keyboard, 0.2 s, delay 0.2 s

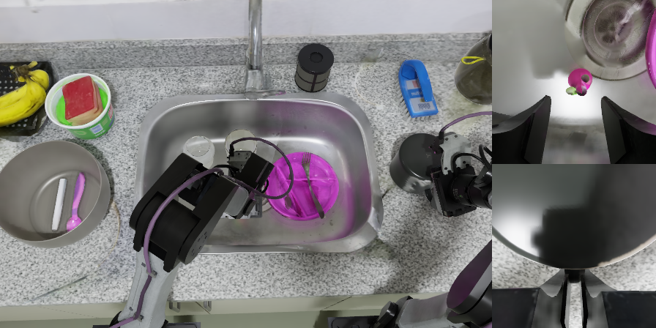R 410 824 281, -15 89 42, 95 0 32, 8. L -18 978 312, -3 92 39, 100 2 2, 56. Camera 1024, 0 91 41, 100 0 0

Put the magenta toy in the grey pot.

R> x8 L> d1 f6
